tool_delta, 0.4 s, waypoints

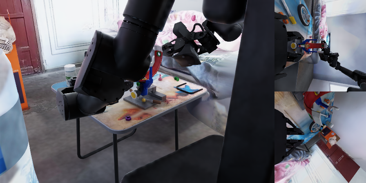R 119 279 1098, -75 31 58, 25 -68 69, 17. L -45 342 877, 72 7 70, 70 0 -72, 53. Camera 461, 0 40 92, 100 0 0

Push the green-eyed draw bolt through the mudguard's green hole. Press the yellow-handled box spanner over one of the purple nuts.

R487498501500491510501 L502489484491492499473
